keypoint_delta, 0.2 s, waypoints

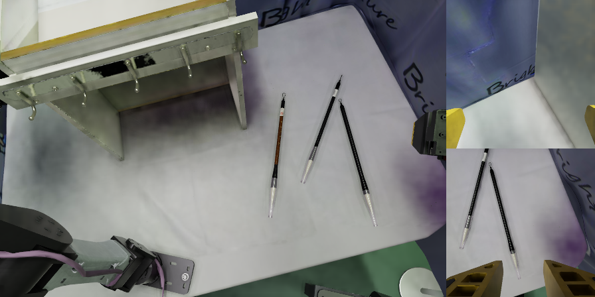R 283 486 186, 1 92 40, 99 4 -12, 32. L -460 414 313, 15 55 82, 98 3 -20, 94. Camera 719, -10 93 34, 99 11 0

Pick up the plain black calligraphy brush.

R491533528502498501494497507
